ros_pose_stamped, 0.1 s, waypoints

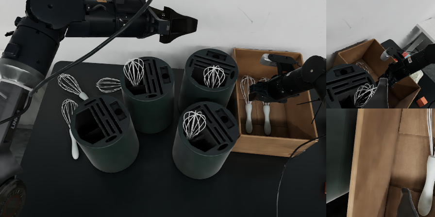R 514 -186 132, 21 30 -93, 17 -95 -27, 43. L 454 67 453, 46 -81 -37, -65 -59 49, 76. Camera 86 44 800, 47 6 -88, 13 -99 0
right_pose: {position: {x: 0.5145, y: -0.1864, z: 0.1321}, orientation: {x: -0.980, y: -0.070, z: -0.119, w: 0.145}}
right_gripper: {position: 0.0435}
left_pose: {position: {x: 0.4539, y: 0.0673, z: 0.4529}, orientation: {x: 0.803, y: -0.208, z: 0.388, w: 0.403}}
left_gripper: {position: 0.0759}

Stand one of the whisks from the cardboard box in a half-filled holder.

right_pose: {position: {x: 0.5051, y: -0.1879, z: 0.1048}, orientation: {x: -0.991, y: -0.017, z: -0.081, w: 0.108}}
right_gripper: {position: 0.0437}
left_pose: {position: {x: 0.4465, y: 0.0796, z: 0.4687}, orientation: {x: 0.809, y: -0.158, z: 0.381, w: 0.418}}
left_gripper: {position: 0.0762}
